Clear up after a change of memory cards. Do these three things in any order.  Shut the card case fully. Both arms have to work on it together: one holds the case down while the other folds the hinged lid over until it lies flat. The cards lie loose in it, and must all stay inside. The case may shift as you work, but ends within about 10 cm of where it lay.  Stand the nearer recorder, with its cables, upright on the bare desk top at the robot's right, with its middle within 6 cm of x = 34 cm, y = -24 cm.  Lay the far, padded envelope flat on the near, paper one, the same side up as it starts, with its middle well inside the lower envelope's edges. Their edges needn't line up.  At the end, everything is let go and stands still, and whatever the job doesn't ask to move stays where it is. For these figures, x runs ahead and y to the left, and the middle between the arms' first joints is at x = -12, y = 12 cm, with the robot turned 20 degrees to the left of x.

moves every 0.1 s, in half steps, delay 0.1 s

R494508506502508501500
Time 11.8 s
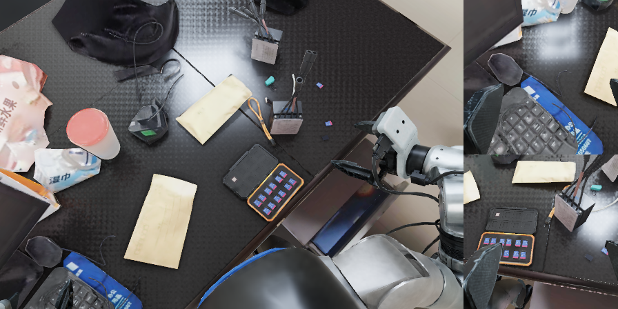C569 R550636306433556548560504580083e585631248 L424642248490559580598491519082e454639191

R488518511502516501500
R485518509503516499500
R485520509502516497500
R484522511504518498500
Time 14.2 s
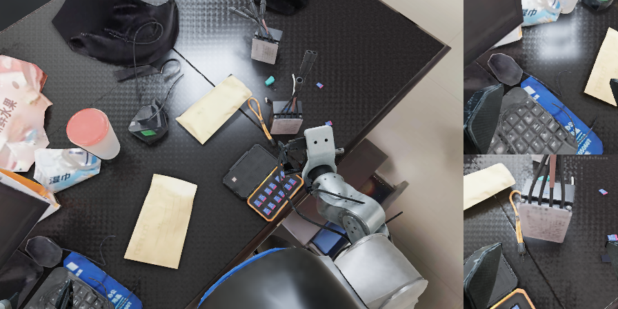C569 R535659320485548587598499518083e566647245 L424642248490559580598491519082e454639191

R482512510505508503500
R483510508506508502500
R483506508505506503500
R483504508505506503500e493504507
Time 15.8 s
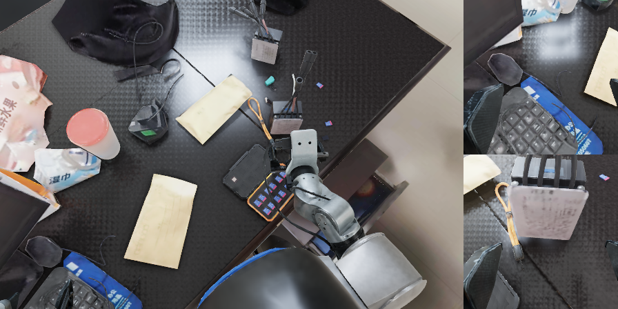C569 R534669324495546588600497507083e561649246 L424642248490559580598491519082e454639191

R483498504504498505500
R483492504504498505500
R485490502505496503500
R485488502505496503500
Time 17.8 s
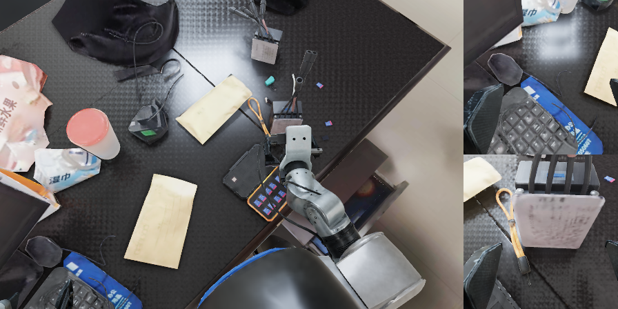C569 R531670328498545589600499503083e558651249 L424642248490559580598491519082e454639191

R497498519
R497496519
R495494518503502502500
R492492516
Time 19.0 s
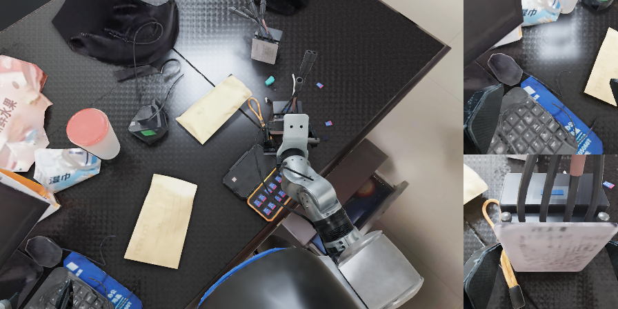C569 R532672335502545590600498499083e555651255 L424642248490559580598491519082e454639191

R491490513
R490490515
R491492513
R491492513
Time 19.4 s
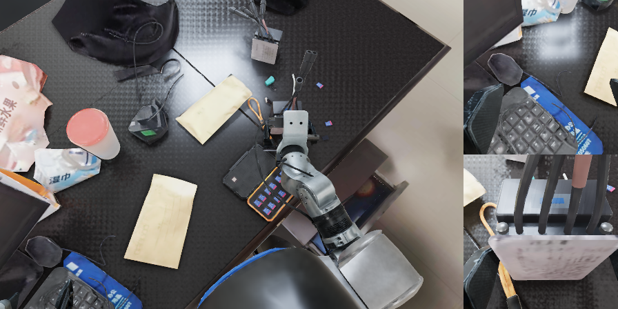C569 R532672337502544590600498498083e555651257 L424642248490559580598491519082e454639191

R490492508503498502460
R490490505503498502460
R491488504503498502460
R491488504503498502460
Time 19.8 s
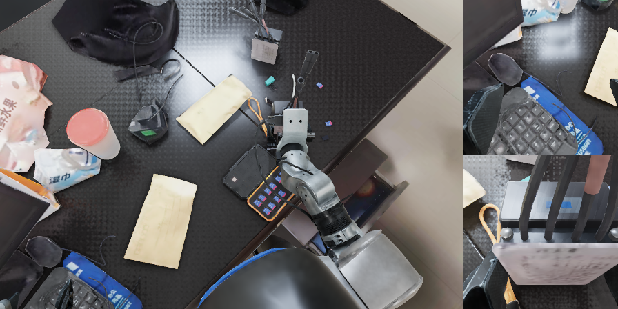C569 R532673338502544590600498499066e554651257 L424642248490559580598491519082e454639191

R491488504503498502460
R491488504503498502460
R491488504
R492490505
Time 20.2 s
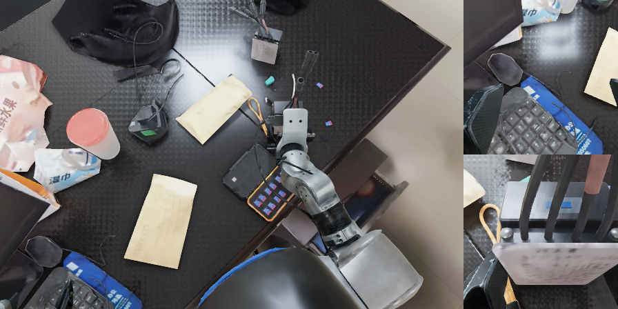C569 R532672338502545589600498499066e554651257 L424642248490559580598491519082e454639191

R493490503
R493490503
R493490503
R493490503
R493490503
R495490504
R498492503
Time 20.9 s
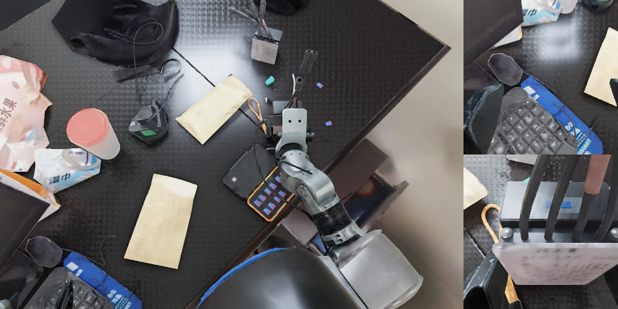C569 R531672338501544590600498500066e554651258 L424642248490559580598491519082e454639191

R499496502
R499496502
hold
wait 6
R503488502
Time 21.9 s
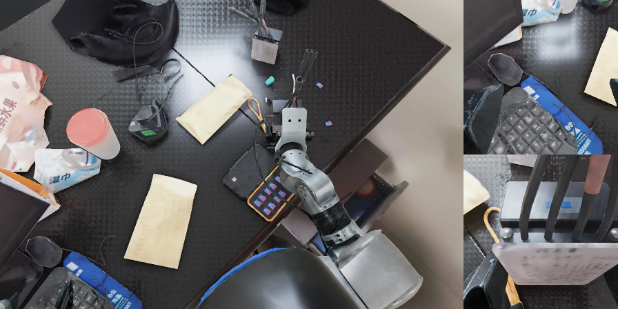C569 R531671338501544590600498500066e554651258 L424642248490559580598491519082e454639191

R505476503
R507470504
R509474501
R516482505
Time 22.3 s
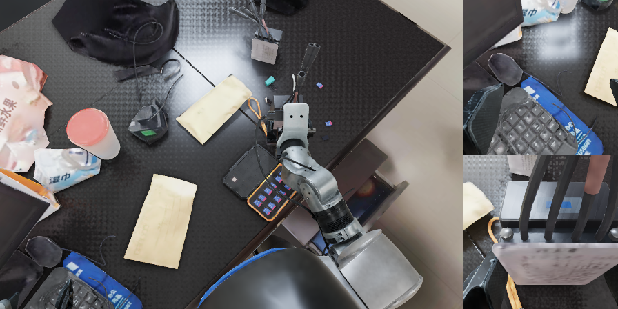C569 R531666339500543591600499500066e555651259 L424642248490559580598491519082e454639191

R524488511
R531488515
R531488515
R529488514
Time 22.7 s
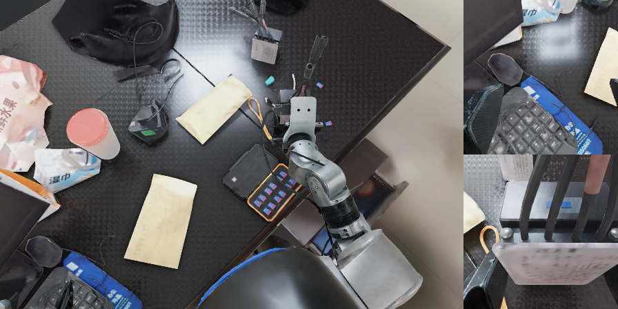C569 R536664341501543590600498500066e557650261 L424642248490559580598491519082e454639191

R524494511
R524498511
R527500513
R537504516
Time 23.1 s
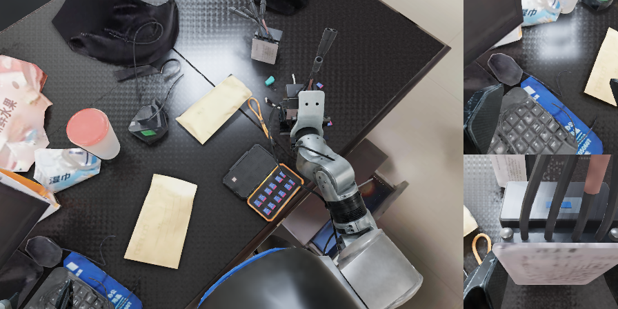C569 R539662343500542591600499500066e559649263 L424642248490559580598491519082e454639191

R539506518
R539506518
R539504518
R539504518
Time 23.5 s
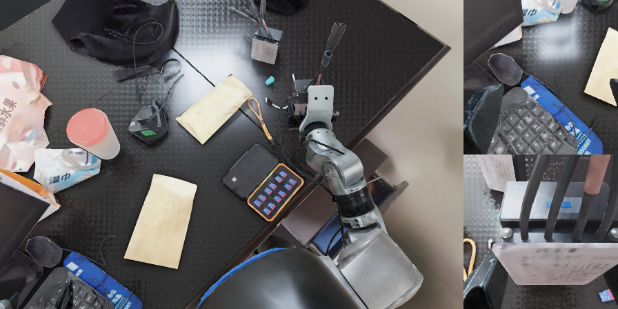C569 R544662346500543590600498501066e561648264 L424642248490559580598491519082e454639191

R534504514
R536504514
R537502516
R543500518
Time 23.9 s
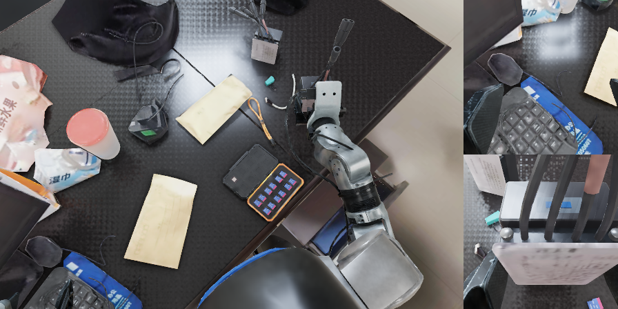C569 R548663348500543590600499501066e563647265 L424642248490559580598491519082e454639191

R543502518
R540500519
R543500518
R542498520
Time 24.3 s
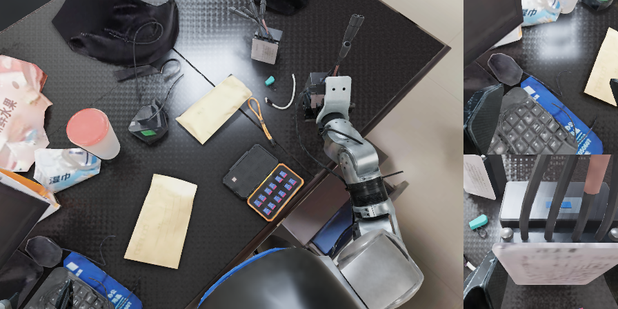C569 R553663351500544590600498501066e565645267 L424642248490559580598491519082e454639191

R539498518
R539498518
R541498517
R545496519
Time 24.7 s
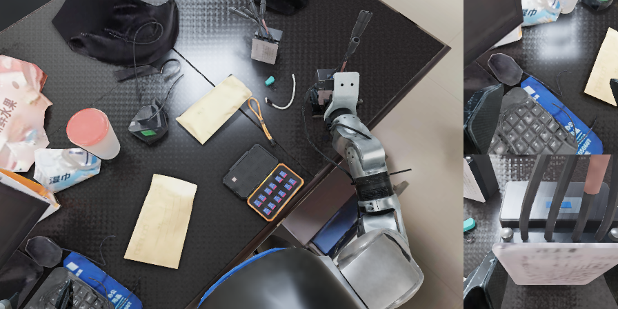C569 R557664354499545590600499501066e567643269 L424642248490559580598491519082e454639191

R545496519
R545496519
R546494520
R548494521
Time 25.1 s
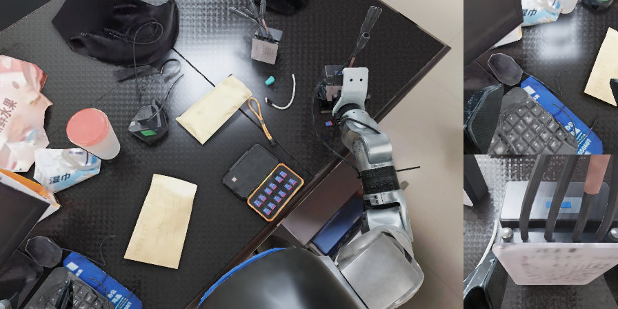C569 R562664356499545589600500502066e568642271 L424642248490559580598491519082e454639191

R544494516503506499490
R544496516503506499490
R544498516
R546496520
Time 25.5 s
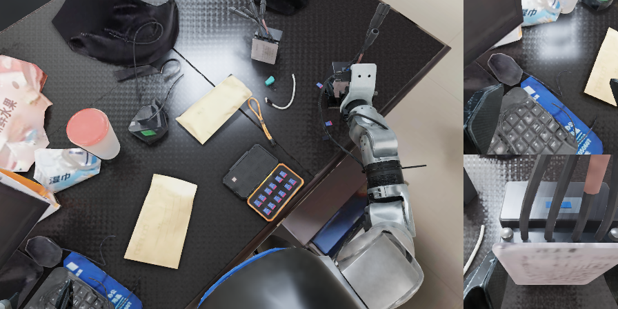C569 R566665359499545590600501501066e569640273 L424642248490559580598491519082e454639191

R546498517
R544498516
R541496514
R539496513
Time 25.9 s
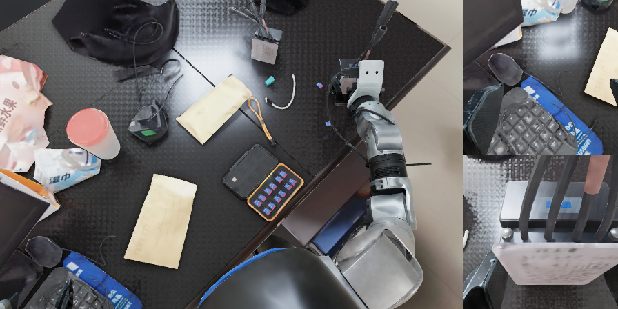C569 R571666362499545590600501501066e569638275 L424642248490559580598491519082e454639191

R534494510
R531498508
R525502506
R525504506
